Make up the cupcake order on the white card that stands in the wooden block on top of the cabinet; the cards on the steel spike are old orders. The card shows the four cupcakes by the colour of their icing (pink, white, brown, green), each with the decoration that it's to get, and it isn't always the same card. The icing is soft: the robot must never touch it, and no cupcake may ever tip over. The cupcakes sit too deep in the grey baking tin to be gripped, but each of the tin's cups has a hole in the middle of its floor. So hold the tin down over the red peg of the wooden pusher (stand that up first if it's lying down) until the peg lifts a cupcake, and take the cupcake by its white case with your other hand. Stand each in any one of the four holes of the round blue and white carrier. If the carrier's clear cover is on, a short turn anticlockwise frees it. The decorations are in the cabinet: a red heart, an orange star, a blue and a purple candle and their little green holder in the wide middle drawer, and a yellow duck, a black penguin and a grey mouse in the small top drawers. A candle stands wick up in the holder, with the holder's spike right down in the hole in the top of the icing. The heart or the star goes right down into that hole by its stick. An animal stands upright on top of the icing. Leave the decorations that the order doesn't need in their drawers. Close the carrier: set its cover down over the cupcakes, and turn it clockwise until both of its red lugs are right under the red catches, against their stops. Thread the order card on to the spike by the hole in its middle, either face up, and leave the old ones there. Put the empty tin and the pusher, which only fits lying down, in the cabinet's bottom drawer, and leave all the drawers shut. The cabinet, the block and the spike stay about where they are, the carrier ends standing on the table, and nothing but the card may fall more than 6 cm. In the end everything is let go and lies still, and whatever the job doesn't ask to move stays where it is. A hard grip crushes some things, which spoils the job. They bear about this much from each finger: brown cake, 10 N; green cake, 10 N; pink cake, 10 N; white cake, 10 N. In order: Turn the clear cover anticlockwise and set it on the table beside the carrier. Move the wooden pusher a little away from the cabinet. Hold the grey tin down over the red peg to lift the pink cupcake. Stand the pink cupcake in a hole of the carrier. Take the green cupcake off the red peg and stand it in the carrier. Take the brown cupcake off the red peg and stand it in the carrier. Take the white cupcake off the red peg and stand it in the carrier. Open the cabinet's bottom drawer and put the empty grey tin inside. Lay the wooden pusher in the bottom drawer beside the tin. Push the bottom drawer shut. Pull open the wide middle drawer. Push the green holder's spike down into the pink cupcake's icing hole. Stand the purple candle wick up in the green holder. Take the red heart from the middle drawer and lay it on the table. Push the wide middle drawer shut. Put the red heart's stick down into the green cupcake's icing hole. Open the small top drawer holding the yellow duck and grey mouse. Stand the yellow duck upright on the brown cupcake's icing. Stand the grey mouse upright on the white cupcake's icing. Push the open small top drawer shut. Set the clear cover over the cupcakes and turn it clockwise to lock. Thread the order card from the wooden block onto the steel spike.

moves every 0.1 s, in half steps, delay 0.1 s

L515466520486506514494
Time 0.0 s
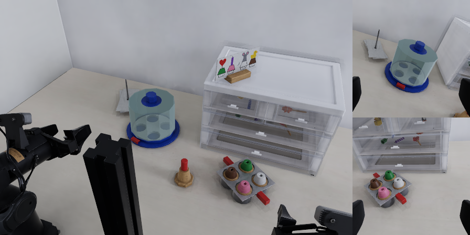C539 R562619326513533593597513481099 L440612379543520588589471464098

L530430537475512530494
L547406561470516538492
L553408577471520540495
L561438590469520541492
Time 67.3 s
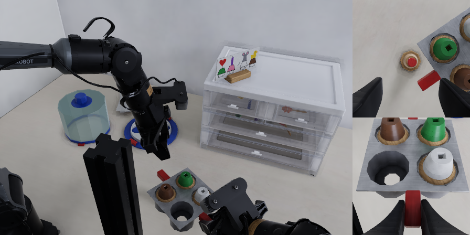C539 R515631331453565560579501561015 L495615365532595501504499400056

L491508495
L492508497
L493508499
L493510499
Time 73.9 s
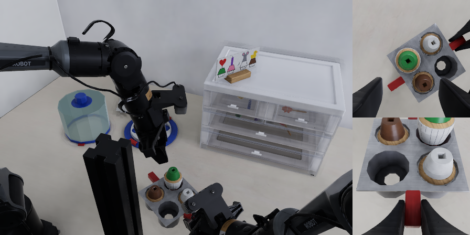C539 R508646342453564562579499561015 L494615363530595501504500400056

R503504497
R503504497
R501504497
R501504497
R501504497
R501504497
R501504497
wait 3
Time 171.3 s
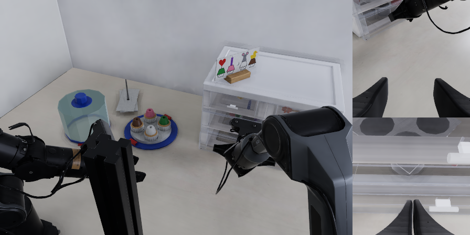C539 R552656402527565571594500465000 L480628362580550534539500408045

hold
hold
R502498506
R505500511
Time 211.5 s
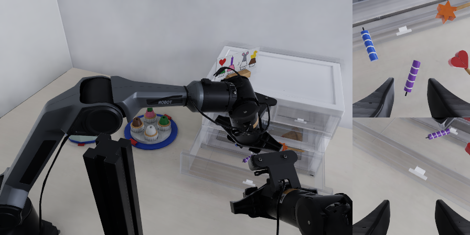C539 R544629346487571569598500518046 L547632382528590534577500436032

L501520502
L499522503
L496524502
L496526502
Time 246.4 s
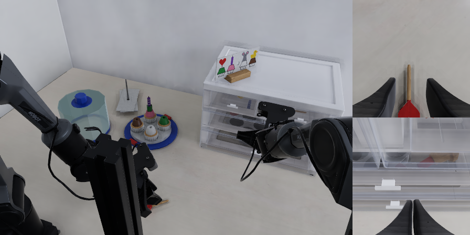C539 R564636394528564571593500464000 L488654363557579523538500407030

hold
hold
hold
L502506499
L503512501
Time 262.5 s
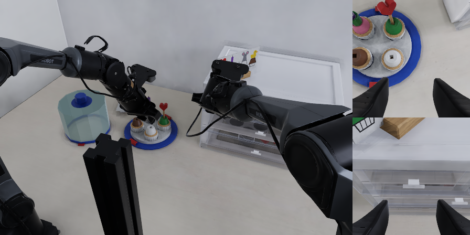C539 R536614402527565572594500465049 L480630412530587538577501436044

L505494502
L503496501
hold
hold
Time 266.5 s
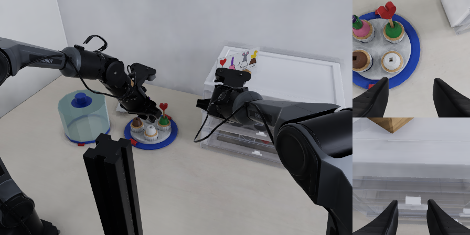C539 R538621406525564573595500468029 L481629412531587539578500437044

R473504429
R478504442
R476504436
R470504428
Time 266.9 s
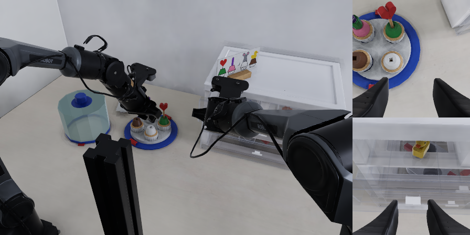C539 R535621397525564573595500468029 L481629412531587539578500437044

R478504440
R476504436
R472504427
R478504442
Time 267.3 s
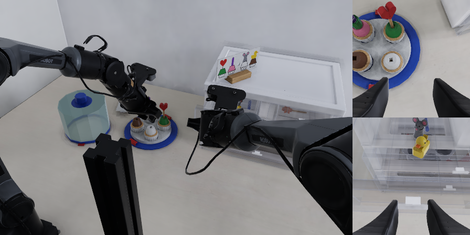C539 R532621387525564573595500468029 L481629412531587539578500437044

R478504442
R478504442
R478504440497504499490
R484504457
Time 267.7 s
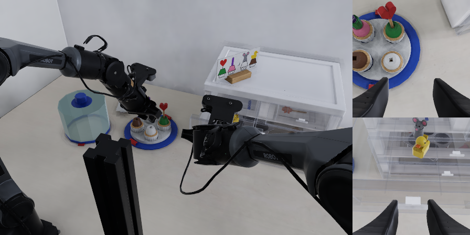C539 R529621378525564573595500468029 L481629412531587539578500437044

R487504462
R489504463
R489504463
R491504467
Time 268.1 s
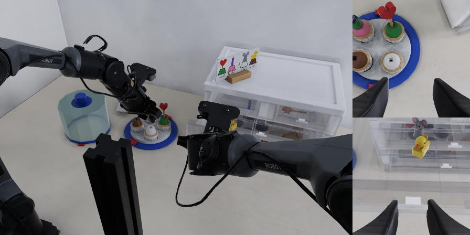C539 R527621373525564573595500468029 L481629412531587539578500437044

R492504469
R494502474
R494502474
R494504474
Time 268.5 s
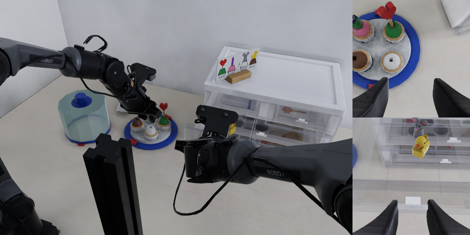C539 R525621370525564573595500468029 L481629412531587539578500437044

R494504474
R495502478
R498502484
R497502488
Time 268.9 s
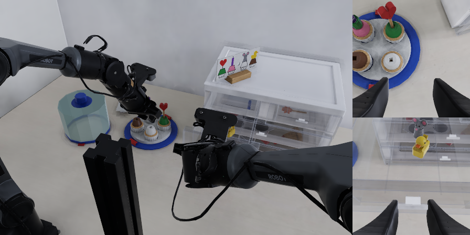C539 R525621368525564573595500468029 L481629412531587539578500437044

R498502490
R498502490
R501502491
R502502495
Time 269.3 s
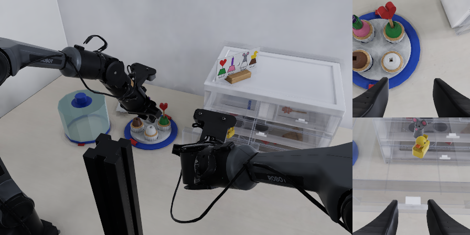C539 R524621367525564573595500467029 L481629412531587539578500437044

R503502497
hold
hold
R504502500
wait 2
R502502499500500500519
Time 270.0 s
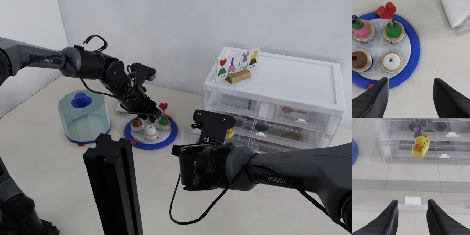C539 R524621366525564572594500467029 L481629412531587539578500437044

R502502499500500500519
R500500500500500500512
R497498503
R497498503
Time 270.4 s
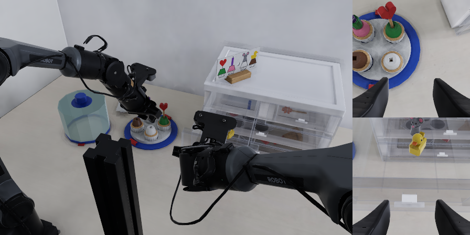C539 R525622366526565572594499466046 L481629412531587539578500437044

R497498503
R497498503
R497498503
R497498503
R497498503
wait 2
R498480490496496500500 L512456487
R501460480491494499500 L523414471
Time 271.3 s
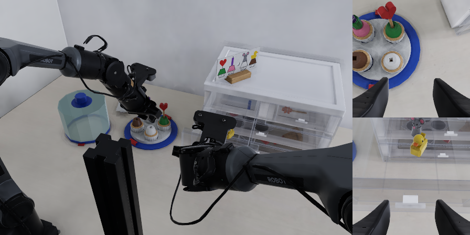C539 R524621366526564572594499467046 L481628412532587539578500437044

R502454467480486499500 L532384457
R507460458473480498500 L533382450501504502500
R514478451467466498500 L545406447
R519492447463458500500 L558428446
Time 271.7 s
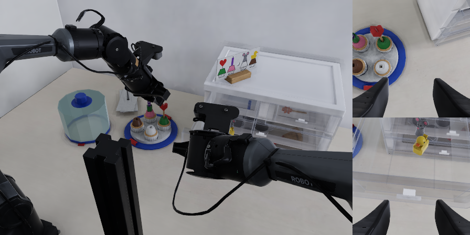C539 R524615361520571567597496476046 L487609406534585540577499437044

R516498444472448505500 L582460442500502504500
R511502442480442510500 L599488442
R509502442495442513500 L612508441500502504500
R508500445507442512500 L617514443500502504500
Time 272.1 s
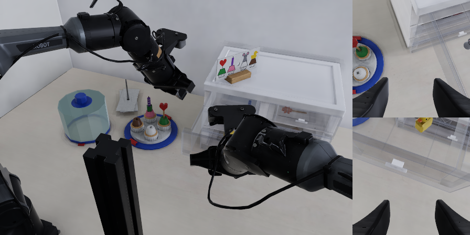C539 R529615352502582558600496503046 L503600397536584540576498435044

R504496453520448511500 L614520447502504504500
R504494457526454511500 L613524449
R501490471525468509500 L596538460
R499490481522476506500 L580548469502500506500
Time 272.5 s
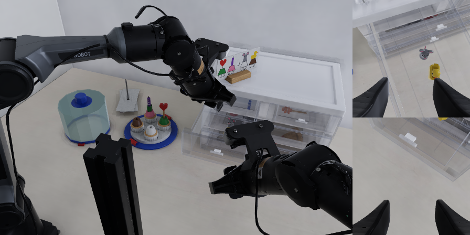C539 R531615344481577561595500530046 L523602388538584539574498433044

R497490493515488505500 L551550481
R495490498510494504500 L531546492
R494490502506498504500 L516530498
R497492503506500504500 L510514503
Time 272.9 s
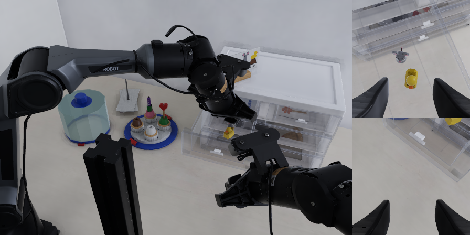C539 R531615342475573564593499537046 L531609384535585539575500433044

R497492503 L507506501
R497492503 L504506500
R496494502 L504506500
R498496501 L504506500
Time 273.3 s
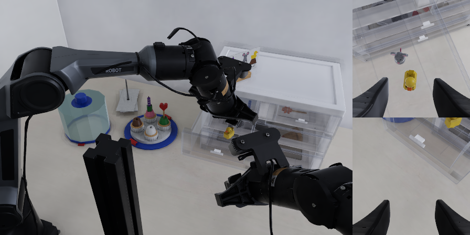C539 R531614342474571565593499537046 L532610384535585539575500434044

L504506500
L502504499
hold
hold
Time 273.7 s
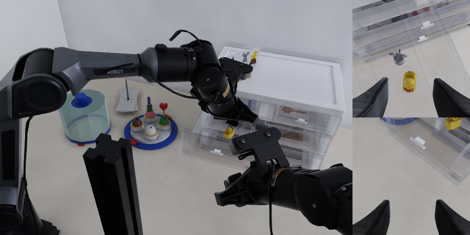C539 R531614342474571566593500537046 L532611384535585540574501433044

hold
L504518505495500504500
L508532508490500508500
L506534508490500508500
L499534507489500509500
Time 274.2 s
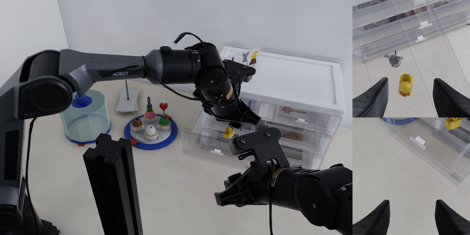C539 R531614342474571566593500537046 L534613385535586538574500433044

L494530507490500508500
L492526508490500508500
L493522505492500508500
L493520503494500507500
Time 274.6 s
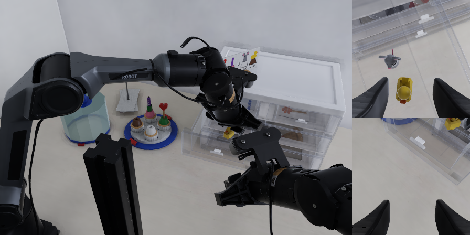C539 R531614342474571566593500537046 L535618385532588535574499433044

L493520503496500506500
L491520504496500506500
L490518502
L492518501
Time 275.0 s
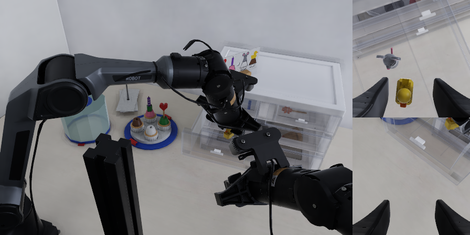C539 R531614342474571566593500537046 L535620386531589534574500432044

L492516501
L492514501
L492512501
L492510501
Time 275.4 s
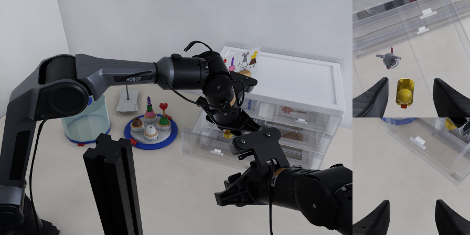C539 R531614342474571566593500537046 L535621386531589534574500432044

L492510501
L494508500
L496504502
hold
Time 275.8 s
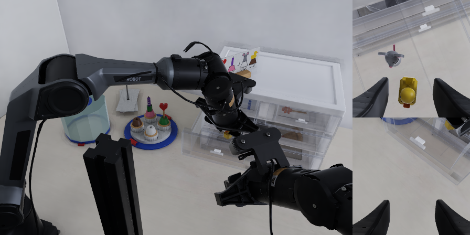C539 R531614342474571566593500537046 L534622386530590533574500433044

hold
hold
hold
L500500500500498500467
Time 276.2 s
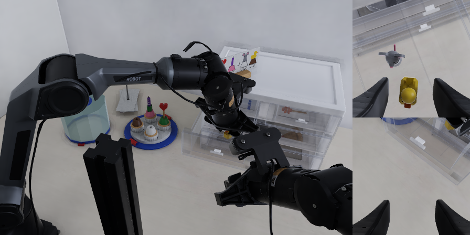C539 R531614342474571566593500537046 L534622386530590532574500432044

L500500500500498500467
L500500500500498500480
L500500500500500500495
L500500500500500500495
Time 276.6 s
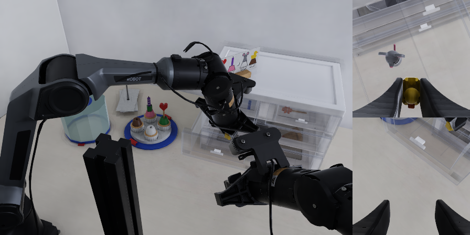C539 R531614342474571566593500537046 L534622386530590532574500432016

L500500500500500500495
L500500500500500500505
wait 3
L489470500503500497500
L481442501504500494500
L460410503505502487500
L440390507508502482500
L423382508511504478500
L419382509513504473500
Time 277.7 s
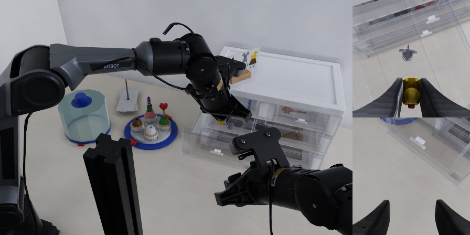C539 R531614342474571566593500537046 L527609387535587535574497432016

L419396518514504475500
L418412527512500478500
L416448548511494485500
L414478564509490490500
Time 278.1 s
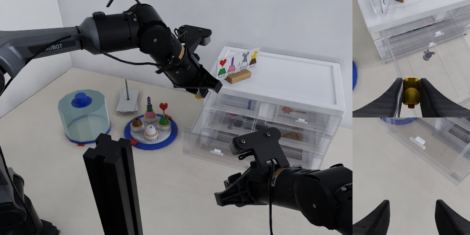C539 R531614342474571566593500537046 L513593391545579540573493432016

L414512581505486496500
L417532586504484498500
L424552583501484502500
L429566581500486504500
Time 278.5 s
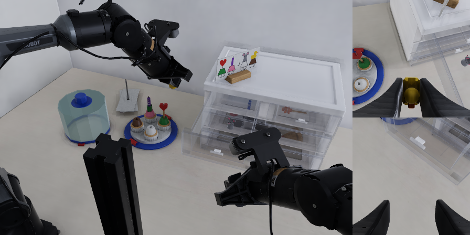C539 R531614342474571566593500537046 L498597404542579546579493439016

L438580575496488506500
L443596573493490509500
L445606570489490511500
L445606570489490511500
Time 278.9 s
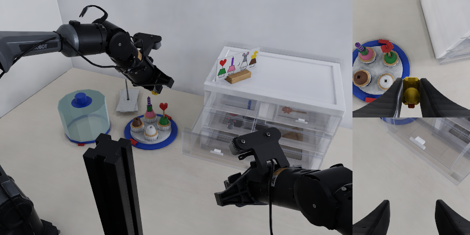C539 R531614342474571566593500537046 L486611416534582546584496446016

L445604570491490510500
L445604570491490510500
L449598564493490509500
L453592558494492507500
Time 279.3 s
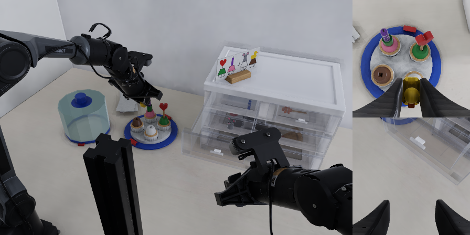C539 R531614342474571566593500537046 L476629428524588541588498452016

L464574545498494505500
L473560535499496503500
L483542522
L488530513
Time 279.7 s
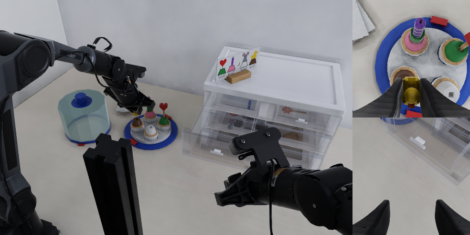C539 R531614342474571566593500537046 L470642434519590539590500456016

L495518509
L498512505
L500506504
hold
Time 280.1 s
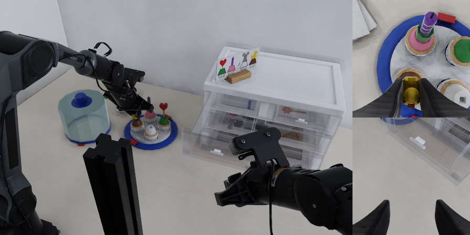C539 R531614342474571566593500537046 L469646435519590539590500456016

hold
hold
hold
L500504500
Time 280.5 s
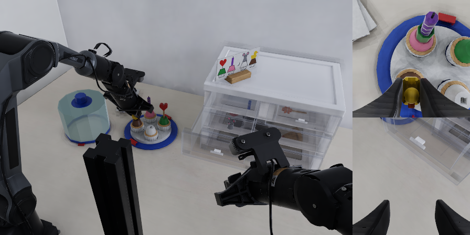C539 R531614342474571566593500537046 L469646436519590540590500456016

L500508500
L500510500
L500508500
L500506500
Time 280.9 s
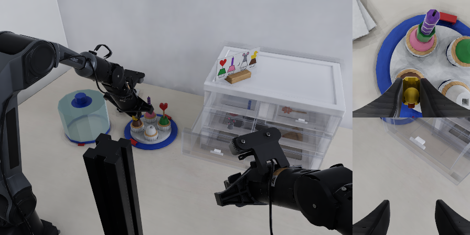C539 R531614342474571566593500537046 L469647436520590540590500456016

hold
hold
hold
hold
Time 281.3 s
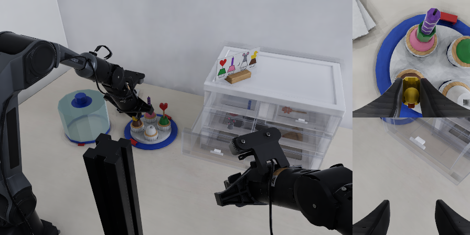C539 R531614342474571566593500537046 L469648436520589540590500456016

hold
L500502500500500500520
L500502500500500500520
L500500500500500500511
hold
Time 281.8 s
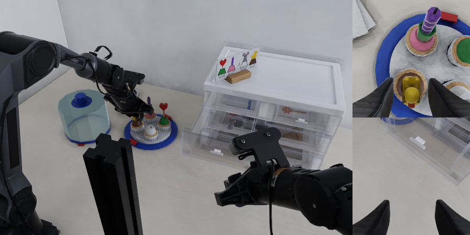C539 R531614342474571566593500537046 L469648436520590540590500456034

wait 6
L498474494
L497450488
L501422480
L506404474
